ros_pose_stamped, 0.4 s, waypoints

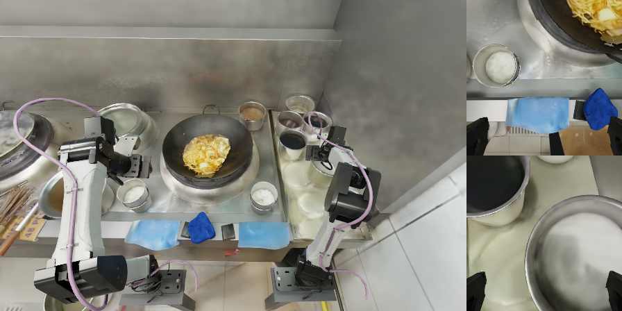R 476 -420 193, 61 -16 -77, -17 -98 7, 90. L 276 299 366, 46 -2 -89, -3 -100 1, 90. Camera -128 -9 917, 64 -2 -77, -2 -100 1
right_pose: {position: {x: 0.4759, y: -0.4199, z: 0.1932}, orientation: {x: 0.939, y: -0.071, z: 0.332, w: 0.060}}
right_gripper: {position: 0.0896}
left_pose: {position: {x: 0.2759, y: 0.2991, z: 0.3664}, orientation: {x: 0.971, y: -0.015, z: 0.237, w: 0.007}}
left_gripper: {position: 0.0896}

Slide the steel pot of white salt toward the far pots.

right_pose: {position: {x: 0.4868, y: -0.4139, z: 0.1735}, orientation: {x: 0.936, y: -0.074, z: 0.337, w: 0.063}}
right_gripper: {position: 0.0483}
left_pose: {position: {x: 0.2759, y: 0.2991, z: 0.3665}, orientation: {x: 0.971, y: -0.015, z: 0.237, w: 0.007}}
